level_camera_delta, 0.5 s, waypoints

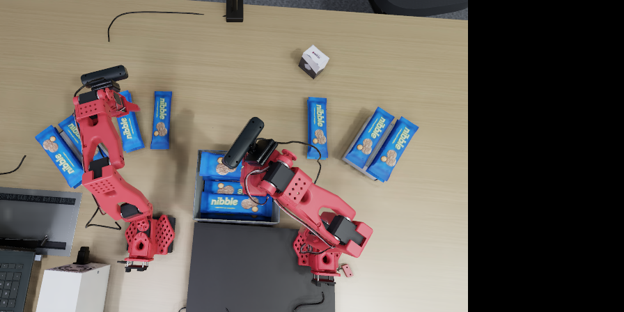R 17 534 111, -26 95 19, -10 17 -98, 36. L -270 630 271, -8 97 23, -97 -2 -24, 48. Camera 700, 0 97 25, 100 0 0

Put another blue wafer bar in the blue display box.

R493501490500494500493 L486513498500494500501
